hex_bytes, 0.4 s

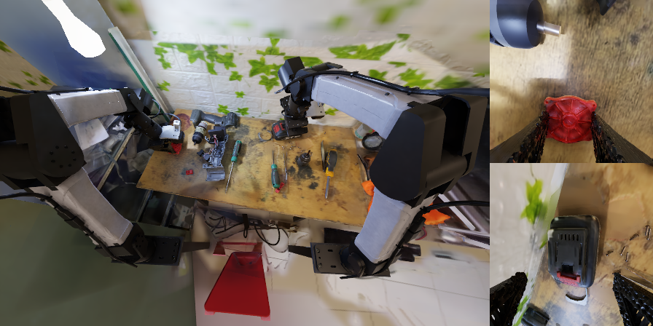R 161 467 410, 11 93 36, 17 33 -93, 94. L -311 535 350, 27 96 0, -3 1 -100, 46. Camera 561, -3 89 45, 100 3 0

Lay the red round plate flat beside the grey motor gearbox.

8047FE80B8018008020007FA80B803800800800FD7
